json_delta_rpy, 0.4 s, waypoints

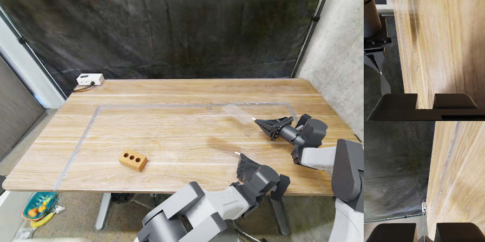R 552 -277 100, 85 52 -9, -8 -3 -100, 1. L 429 -197 36, 87 -36 -35, -32 14 -94, 0. Camera 64 27 627, 69 2 -73, 1 -100 -2

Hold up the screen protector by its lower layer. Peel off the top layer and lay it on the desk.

{"right": {"position": {"x": 3.0, "y": -3.3, "z": 5.0}, "rotation": {"roll": 0.3, "pitch": 0.0, "yaw": -1.3}, "grip": 0.00}, "left": {"position": {"x": 0.3, "y": -25.3, "z": -9.7}, "rotation": {"roll": 0.2, "pitch": 0.7, "yaw": -2.1}}}
